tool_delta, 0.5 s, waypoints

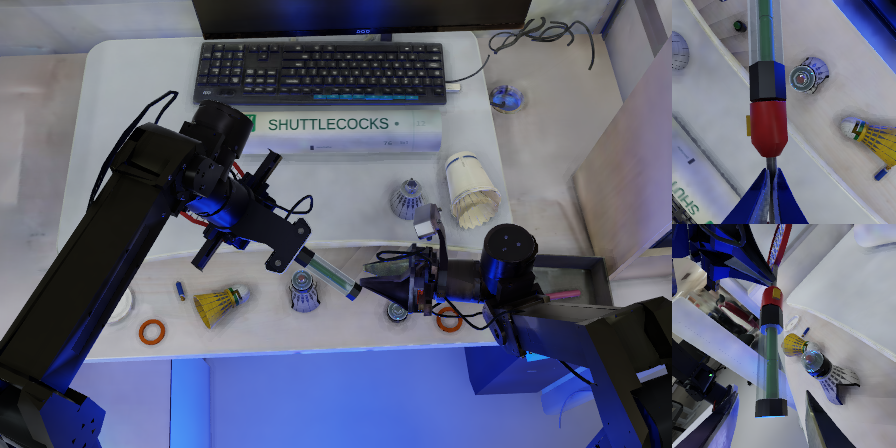R 43 772 292, -99 10 10, 14 70 70, 44. L -102 729 346, 31 94 15, -58 31 -75, 7. Camera 909, 0 90 43, 100 1 0

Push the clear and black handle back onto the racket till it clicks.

R523568397414534464543 L420521516491514462493
